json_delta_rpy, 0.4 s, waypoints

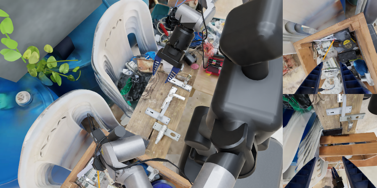R 292 -64 293, 18 62 -76, -96 27 -1, 61. L 382 359 285, 32 9 -94, -49 -84 -24, 38. Camera 196 433 1295, 14 -36 -92, -94 -35 0

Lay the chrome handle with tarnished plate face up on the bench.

{"right": {"position": {"x": 10.5, "y": 33.1, "z": -4.7}, "rotation": {"roll": 4.9, "pitch": -2.1, "yaw": -0.9}}, "left": {"position": {"x": 19.6, "y": -50.1, "z": 28.6}, "rotation": {"roll": -4.7, "pitch": -1.1, "yaw": 25.4}, "grip": 0.00}}
